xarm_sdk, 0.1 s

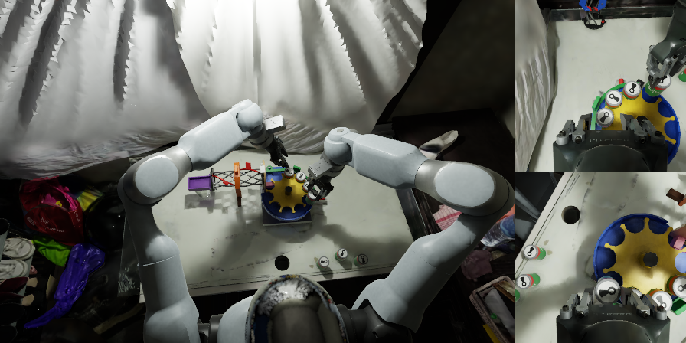R 433 -184 209, -8 15 -99, 87 50 0, 40. L 553 -101 263, 0 -48 -88, -100 1 0, 45. Camera 14 46 1230, 46 -3 -89, -8 -100 0
right.set_servo_cartesian([433.0, -184.1, 208.8, 179.8, -9.5, 119.9])
right.set_gripper_position(332)
left.set_servo_cartesian([553.1, -100.9, 263.2, -180.0, -28.9, -90.4])
left.set_gripper_position(380)

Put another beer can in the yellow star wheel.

right.set_servo_cartesian([431.6, -182.5, 206.9, 179.4, -9.5, 120.0])
right.set_gripper_position(0)
left.set_servo_cartesian([553.0, -100.9, 263.0, -180.0, -28.9, -90.5])
left.set_gripper_position(374)
